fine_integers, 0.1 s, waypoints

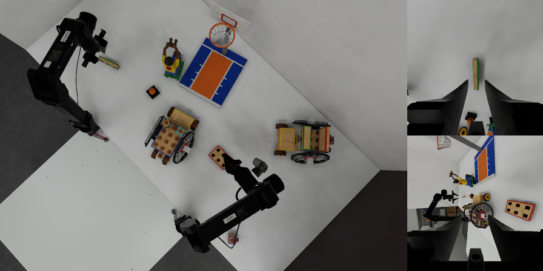R 324 -227 230, 13 86 -49, 9 -50 -86, 57. L 262 471 80, 1 -2 -100, 95 31 0, 33. Camera 244 -179 1233, 8 7 -99, 71 -70 0
32446,-22725,22973,-20849,-119,-1911,5688,26175,47069,7980,18390,25232,-169,3326

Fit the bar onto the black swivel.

32506,-22703,22996,-20840,-128,-1884,5710,26000,47371,6686,18209,25569,-95,3242
